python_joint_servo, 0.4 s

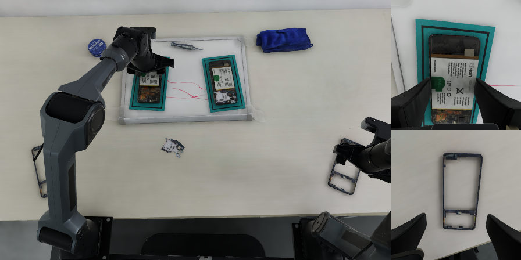R joints -33 81 -32 1 41 -12, 175 -412 69, 6 -4 -100, -40 -92 1, 84. L joints -17 135 -104 1 56 -21, 474 154 35, 11 0 -99, -2 -100 0, 60. Camera -2 1 847, 33 1 -94, 1 -100 -1
right.servo_j([-0.580, 1.422, -0.565, 0.016, 0.721, -0.216])
right.gripper.move(0.084)
left.servo_j([-0.299, 2.351, -1.812, 0.009, 0.984, -0.360])
left.gripper.move(0.060)

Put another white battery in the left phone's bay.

right.servo_j([-0.614, 1.411, -0.560, 0.042, 0.722, -0.261])
left.gripper.move(0.048)
